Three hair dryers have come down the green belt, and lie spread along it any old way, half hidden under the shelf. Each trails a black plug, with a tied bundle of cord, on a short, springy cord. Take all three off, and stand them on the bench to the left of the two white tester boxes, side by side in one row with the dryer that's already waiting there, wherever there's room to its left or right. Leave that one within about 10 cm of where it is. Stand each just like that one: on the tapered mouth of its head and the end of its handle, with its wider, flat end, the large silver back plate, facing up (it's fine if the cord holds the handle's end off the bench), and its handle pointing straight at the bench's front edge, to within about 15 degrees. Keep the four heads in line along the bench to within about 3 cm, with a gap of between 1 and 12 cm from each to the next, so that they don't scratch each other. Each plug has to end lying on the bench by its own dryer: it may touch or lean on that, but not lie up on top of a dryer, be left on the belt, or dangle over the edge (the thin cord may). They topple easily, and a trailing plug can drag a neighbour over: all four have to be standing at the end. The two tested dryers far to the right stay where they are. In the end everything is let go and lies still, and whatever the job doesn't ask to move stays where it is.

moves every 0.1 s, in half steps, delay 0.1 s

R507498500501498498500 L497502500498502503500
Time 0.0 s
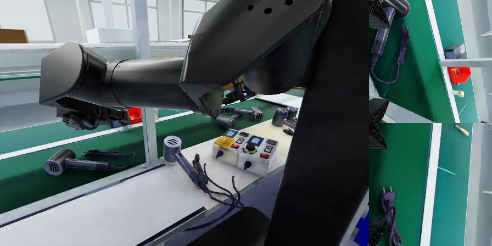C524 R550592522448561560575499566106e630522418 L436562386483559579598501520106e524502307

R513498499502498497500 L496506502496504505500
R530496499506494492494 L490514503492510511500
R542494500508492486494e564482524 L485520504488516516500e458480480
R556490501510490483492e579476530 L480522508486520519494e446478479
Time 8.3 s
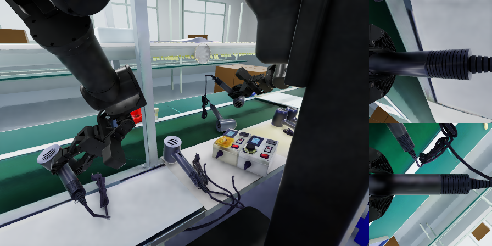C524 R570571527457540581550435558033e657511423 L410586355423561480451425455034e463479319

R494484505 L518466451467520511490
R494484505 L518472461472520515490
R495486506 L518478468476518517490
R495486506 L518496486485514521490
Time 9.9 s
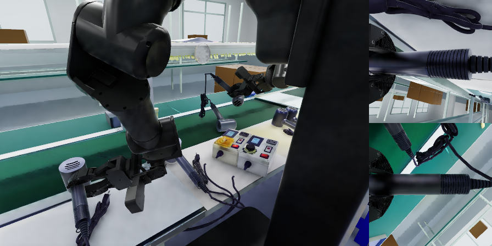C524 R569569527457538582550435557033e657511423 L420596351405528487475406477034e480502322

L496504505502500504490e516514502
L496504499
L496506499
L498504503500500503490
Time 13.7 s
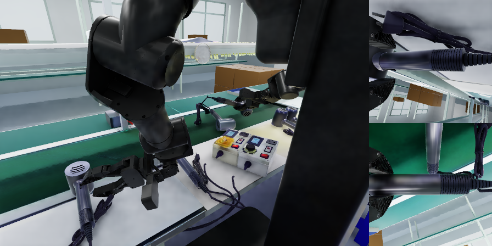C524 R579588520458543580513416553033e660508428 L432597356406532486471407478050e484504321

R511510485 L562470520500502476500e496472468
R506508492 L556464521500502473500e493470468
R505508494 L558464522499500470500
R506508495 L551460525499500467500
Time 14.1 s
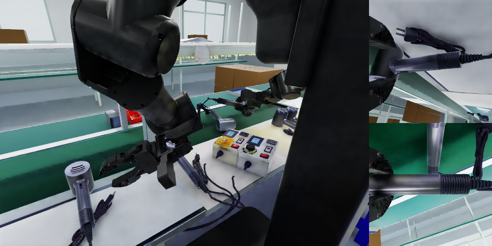C524 R579588519458544579511416553033e661508427 L444591359414550486453414479050e482498316

R506508495 L550460526498502464500
R506508495 L543458529498502464507
R502506497 L540460526498502464507
R502504497 L520472520500502480506
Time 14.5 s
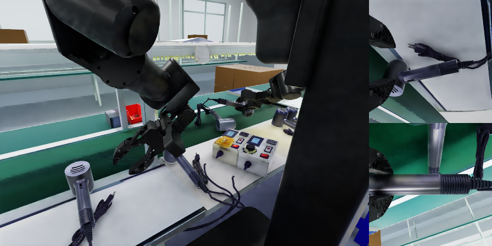C524 R580589519458545579511416553033e661507427 L455584364431571485432430481055e476491315

L516476516500502483506e492490497
L524478515499500477500e491488499
L519476518501500478500
L509484511499500487500
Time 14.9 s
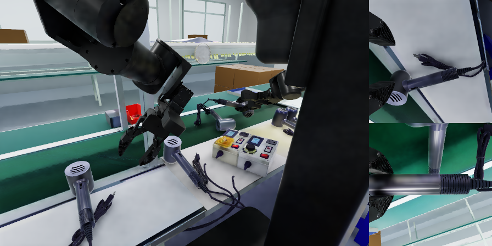C524 R580589518458545579511416553033e661507427 L460580366442580484422440482060e473488315

L506486512500500490500
L507486510501500488500
L505486511500502490500
L505488511500502493500
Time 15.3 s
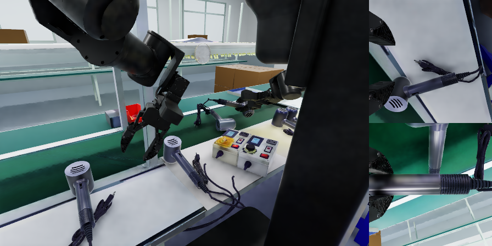C524 R580589518458545579510416553033e661507427 L462578367449584484417447483060e471486316

L505490511500500493500
L501492508
L500492507501500496506e481484509
L505492506500500493506e479480509
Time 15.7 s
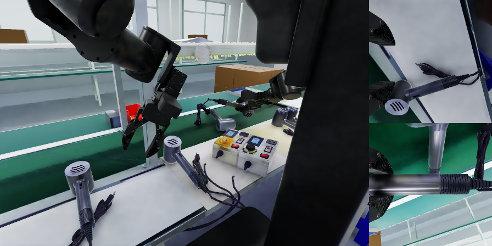C524 R580589518458545579510416553033e661507427 L463577368453587483415451483061e469485317

L503490507501502496505
L501496506
L500498503
hold
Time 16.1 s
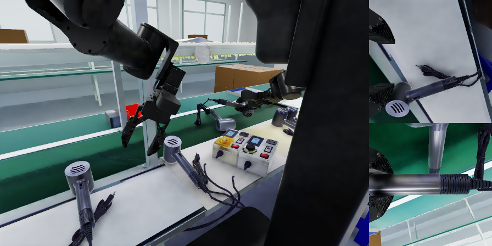C524 R580589518458545579510416553033e661508427 L463576369455588484414452483066e467483318

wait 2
R496500505
R493500507
R485500514501500496490
R480500518500498493490
R471498523503498492490
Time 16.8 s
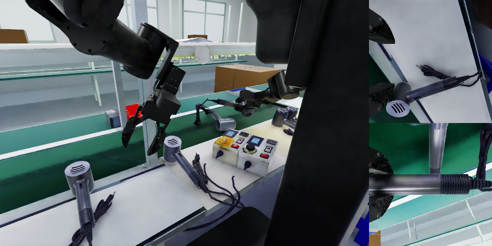C524 R578589520459546578507416554033e659509429 L463575369455588484414452483066e467483318

R469496529504498491490
R465500529503498490490
R465498529501498488490
R463500528501498488490
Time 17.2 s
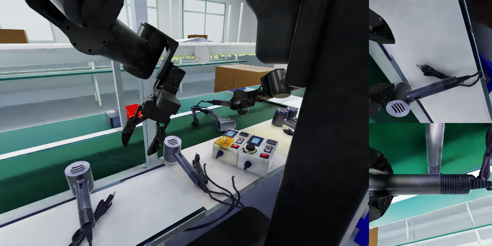C524 R572589525461549578499415553033e654512433 L463575369455588484414452483066e467483318

R463500528504498488490
R462502525504498488490
R461504524504498488490
R476502517503498492490
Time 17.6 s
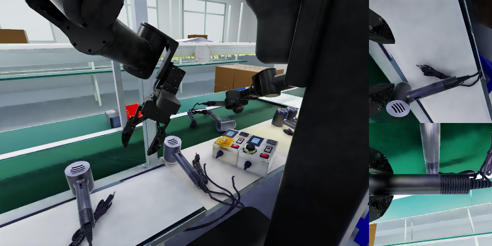C524 R564590529464550578491414551033e647514437 L463575369455588484414452483066e467483318

R478502514503498492490
R482506512504500488490
R476504512503500490490
R484502508
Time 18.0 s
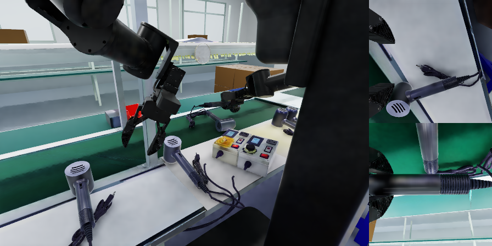C524 R560591531466551579484414549033e642516440 L463575369455588484414452483066e467483318

R489502509502500494490
R490506507503500492490
R485504507502498494490
R488504506502500494490
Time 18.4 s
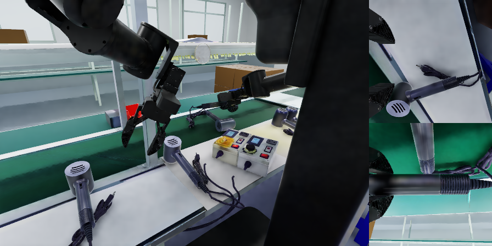C524 R557591532467552579480414548033e639517442 L463575369455588484414452483066e467483318

R493504507502500494490
R489506505502500494490
R496502505
R499500504
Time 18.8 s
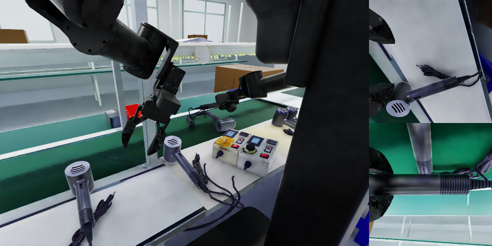C524 R555592532468552579477415547033e636517443 L463575369455588484414452483066e467483318

R504500505
R504500505
R504500505
R502500504
R502500504
hold
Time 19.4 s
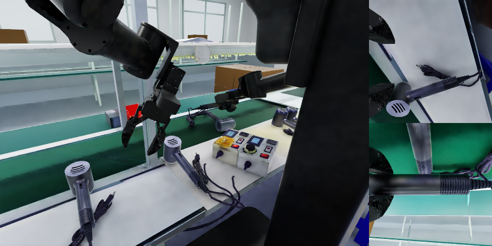C524 R556592533469552580477415547033e637517443 L463575369455588484414452483066e467483318

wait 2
R506500499
R510500497499498502490
R520500492499494502490
R530498489499492502490
R539498484499488502490
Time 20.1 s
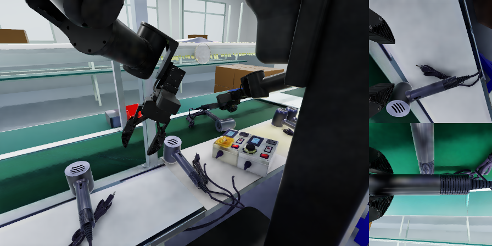C524 R559592532466552578476415547033e641515443 L463575369455588484414452483066e467483318

R541498480499486504490
R544496477498486506490
R540494475494484508490
R532488469492482511490
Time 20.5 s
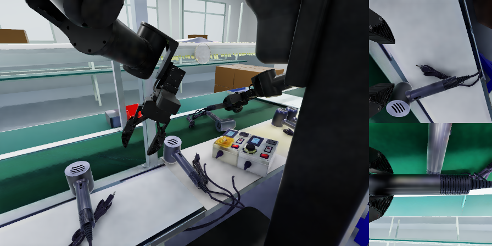C524 R566592527456552573475415546033e653510443 L463575369455588484414452483066e467483318

R526484467491482516490
R510482465490484517490
R502482470491486516490
R494482474492488514490
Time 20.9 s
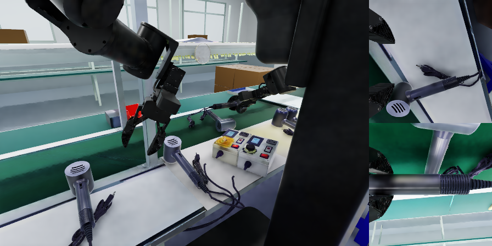C524 R570589521443551564479415549033e662502444 L463575369455588484414452483066e467483318

R491486479493492513490
R488488482495494511490
R489490485494494508490
R492490487494496508490
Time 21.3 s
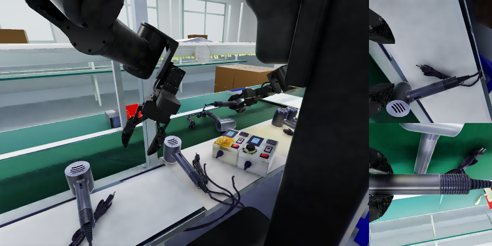C524 R568587518436550559483416552033e665500444 L463575369455588484414452483066e467483318

R494492491496498505490
R491492491498498506490
R490490490497496508490
R493494493
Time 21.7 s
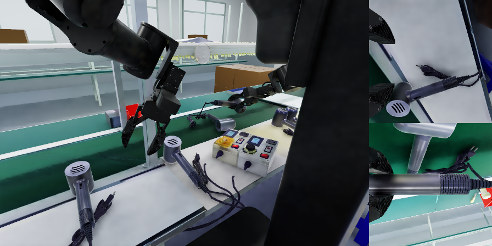C524 R567586516433548557485417553033e665499444 L463575369455588484414452483066e467483318

hold
hold
R497496498
R497496498
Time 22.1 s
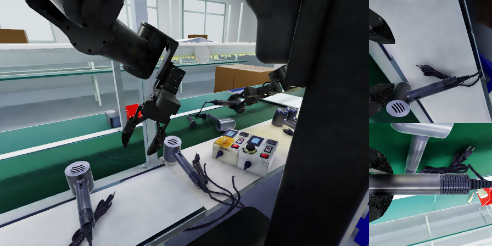C524 R567586516433548557485417554033e665499445 L463575369455588484414452483066e467483318

hold
hold
hold
hold
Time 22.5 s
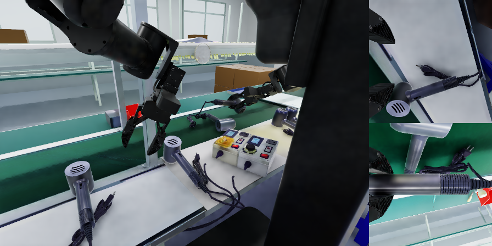C524 R567586516433548556486417554033e666499445 L463575369455588484414452483066e467483318

hold
hold
R500498497
R496496495499498502490
R494492488496498502490
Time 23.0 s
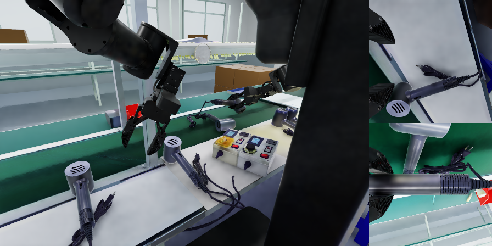C524 R566585515432548556486417554033e666498445 L463575369455588484414452483066e467483318

R491488481495496504490
R485484472493494507490
R485482467493492507490 Le491492506
R480476459491492509490 Le488490506
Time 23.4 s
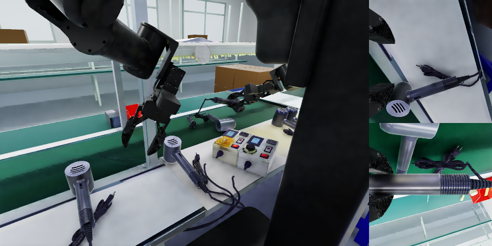C524 R564582511428547551487419557033e668496445 L463575369455588484414452483066e466482318

R478474452487490511490
R473470446486488512490
R472470443489488512490
R468470438489486512490
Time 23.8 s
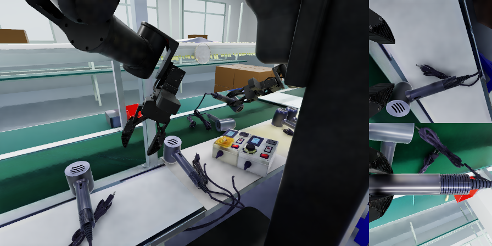C524 R559576501421545542490423563033e670494445 L463575369454588484414452483066e465481318

R468472438488486513490
R468474438488488513490
R468476435489488512490
R467478432491486513490 Le491490506
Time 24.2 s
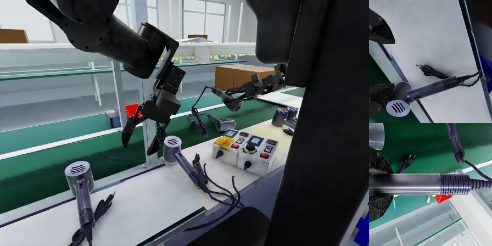C524 R552570489414540532491427567033e671492445 L463575369455588484414452483066e465481318

R467478432491486513490 Le490490507
R467482432492486511490
R466480431492486511490
R464482430491486513490
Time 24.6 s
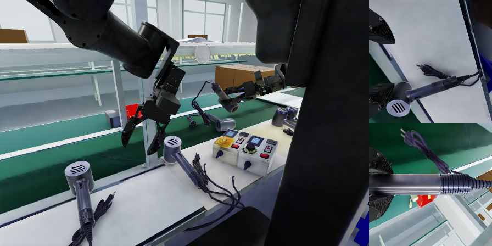C524 R546566476408534521490430570033e671494444 L463575369454588484414452483066e464480319

R463482432492486511490
R465486433495484511490
R465486433493484513490
R465490433495486511490
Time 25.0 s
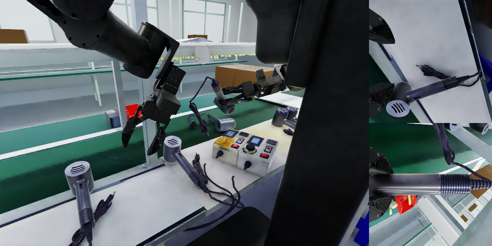C524 R539562463404526510489432572033e668497442 L463575369455588484414452483066e464480319

R466492431496486509490
R465492428495484511490
R466492431496484512490 Le491492506
R466496431497486510490 Le491492506
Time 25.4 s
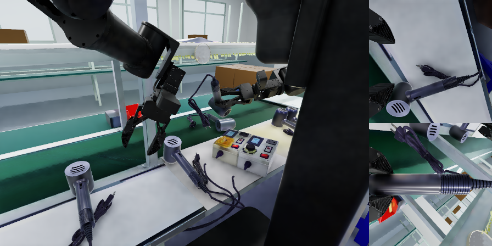C524 R533560450402519500487432572033e665502440 L463575369455588484414452483066e464480319

R466496431497486510490
R465496428497484510490
R466498431500484510490
R466500431500484510490
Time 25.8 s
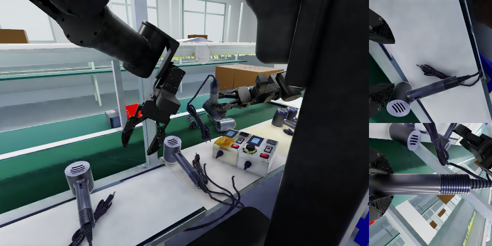C524 R526559437401512489484431571033e659507438 L463575369455588484414452483066e463479320

R467500429500484510490
R467502429500484510490
R467504429500486510490
R467506429501486508490
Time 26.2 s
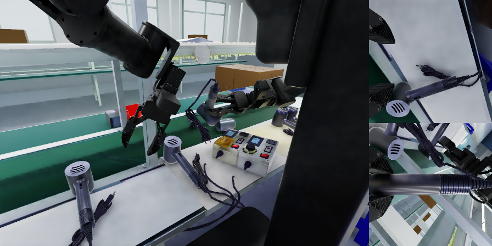C524 R520560424402506479481429568033e652512436 L463575369455588484414452483066e463479320

R468506428503484510490
R468508428503484510490 L504494505500498497500
R467510429504484508490 L507488507501498496500
R470510429506484509490 L510476517504498495500e484482508
